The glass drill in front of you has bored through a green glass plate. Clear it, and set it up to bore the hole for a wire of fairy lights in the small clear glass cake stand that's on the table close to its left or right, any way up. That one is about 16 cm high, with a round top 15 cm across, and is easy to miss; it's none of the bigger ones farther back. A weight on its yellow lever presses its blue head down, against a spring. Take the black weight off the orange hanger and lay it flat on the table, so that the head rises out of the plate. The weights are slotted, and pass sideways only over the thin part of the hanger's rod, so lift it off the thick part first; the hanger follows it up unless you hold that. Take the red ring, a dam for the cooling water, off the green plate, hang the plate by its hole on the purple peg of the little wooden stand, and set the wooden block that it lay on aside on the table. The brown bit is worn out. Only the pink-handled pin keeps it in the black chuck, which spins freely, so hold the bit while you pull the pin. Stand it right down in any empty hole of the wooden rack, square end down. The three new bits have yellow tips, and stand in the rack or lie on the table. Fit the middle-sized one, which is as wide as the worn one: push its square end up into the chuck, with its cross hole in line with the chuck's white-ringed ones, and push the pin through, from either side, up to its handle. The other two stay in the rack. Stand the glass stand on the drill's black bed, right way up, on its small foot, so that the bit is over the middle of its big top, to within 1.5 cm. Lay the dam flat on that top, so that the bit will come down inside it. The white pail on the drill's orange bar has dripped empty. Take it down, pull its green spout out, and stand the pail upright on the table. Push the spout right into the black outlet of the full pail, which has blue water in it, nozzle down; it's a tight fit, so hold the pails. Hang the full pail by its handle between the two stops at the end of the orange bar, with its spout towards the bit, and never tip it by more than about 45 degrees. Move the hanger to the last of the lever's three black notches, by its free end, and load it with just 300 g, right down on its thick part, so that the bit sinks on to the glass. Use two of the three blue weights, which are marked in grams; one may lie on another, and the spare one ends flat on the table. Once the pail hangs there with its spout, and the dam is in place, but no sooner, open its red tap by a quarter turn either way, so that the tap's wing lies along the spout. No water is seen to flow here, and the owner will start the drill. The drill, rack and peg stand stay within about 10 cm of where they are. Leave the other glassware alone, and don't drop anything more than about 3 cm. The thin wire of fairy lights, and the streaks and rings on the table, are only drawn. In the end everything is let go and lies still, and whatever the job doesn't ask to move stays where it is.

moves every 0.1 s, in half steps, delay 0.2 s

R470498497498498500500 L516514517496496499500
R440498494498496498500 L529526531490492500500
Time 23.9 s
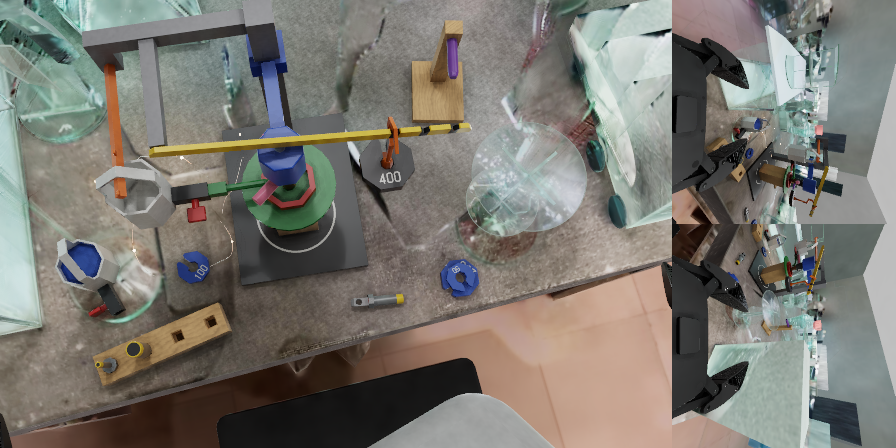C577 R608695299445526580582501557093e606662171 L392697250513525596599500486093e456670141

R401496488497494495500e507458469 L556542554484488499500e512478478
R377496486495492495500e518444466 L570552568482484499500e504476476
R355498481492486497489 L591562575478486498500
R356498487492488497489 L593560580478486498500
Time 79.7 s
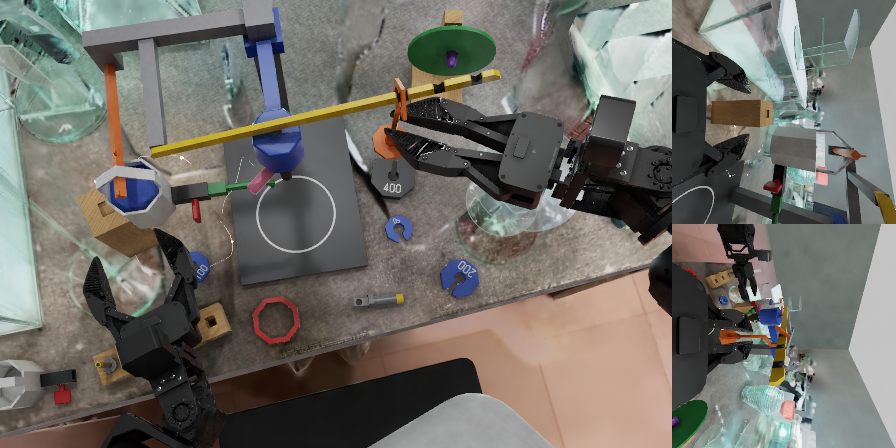C577 R514661320408519535535500594011e618675231 L431709299455521587589501546078e426677166

R500498500500500500494
R500498500500500500494
R500486500
R502474500
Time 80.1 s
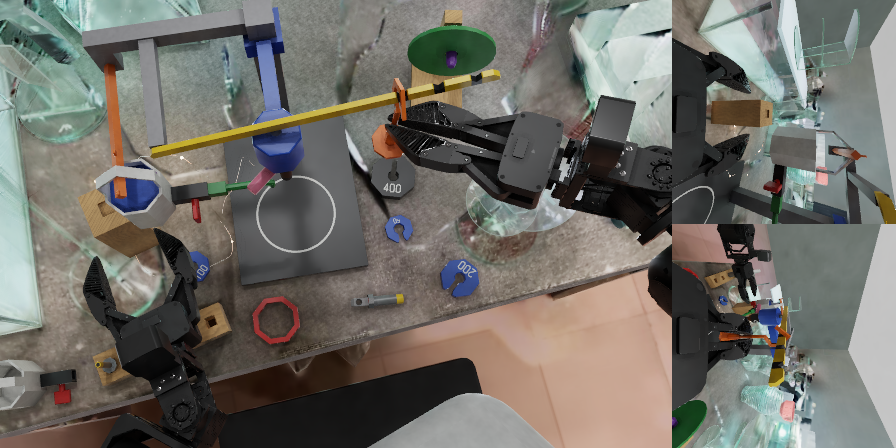C577 R514660320408518535535500594006e618675231 L431709299455521587589501546078e426677166

R523472506
R545478509
R559486513
R563488514
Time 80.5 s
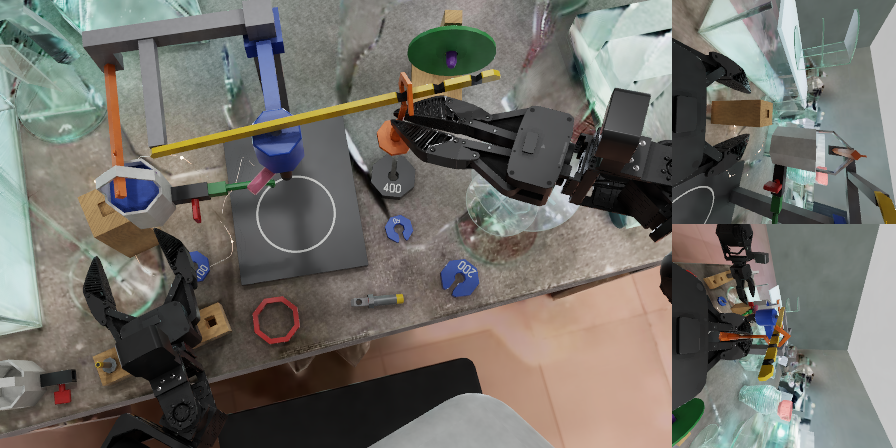C577 R517656320408518534535500594006e619674232 L431709299455521587589501546078e426677166

R561490514
R559492511
R535510508
R515526505
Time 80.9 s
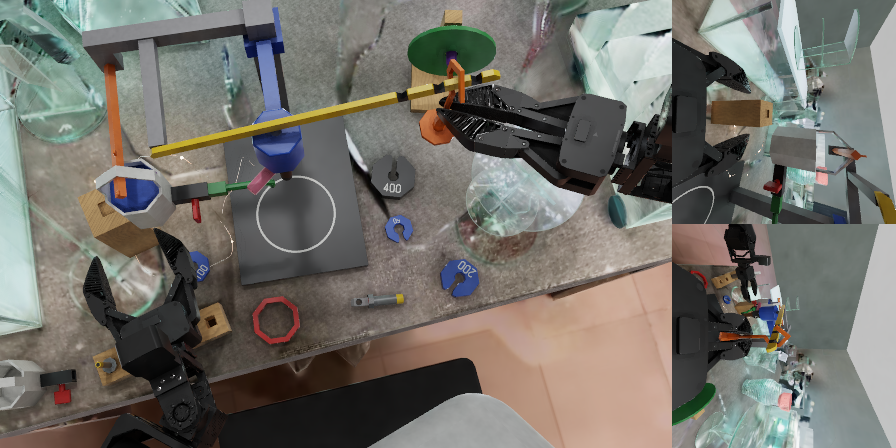C577 R527654322408518534535499594006e622671230 L431709299455521587589501546078e426677166

R502522500498500500518
R500510500498500500518
R500502500500500500515
R500502500500500500507
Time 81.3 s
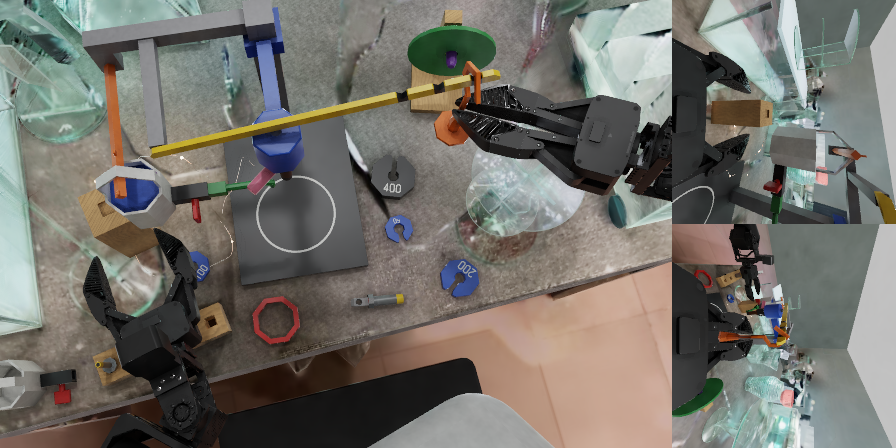C577 R531657323408518535535499594012e623671227 L431709299455521587589501546078e426677166

hold
hold
hold
hold
